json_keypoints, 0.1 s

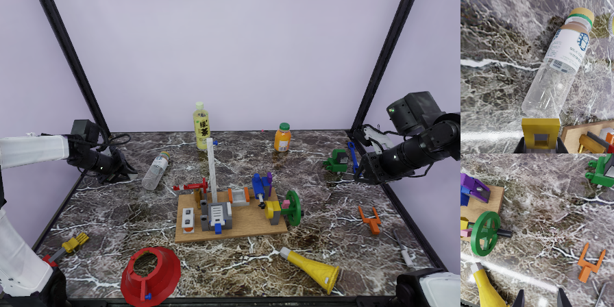R 237 -330 222, 42 21 -88, 27 -96 -10, 26. L 386 330 90, 41 -43 -80, 34 -75 57, 25. Camera -171 -6 653, 76 1 -65, 0 -100 -1
{"right": {"points": [186.3, -354.8, 327.8, 230.7, -307.6, 224.2, 243.4, -352.1, 219.7]}, "left": {"points": [337.0, 381.7, 186.1, 393.5, 312.8, 102.7, 378.4, 346.3, 76.9]}}

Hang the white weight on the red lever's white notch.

{"right": {"points": [186.3, -354.8, 327.6, 230.5, -307.4, 224.0, 243.2, -351.9, 219.5]}, "left": {"points": [331.3, 377.4, 197.3, 391.0, 303.6, 121.9, 386.6, 329.2, 100.9]}}
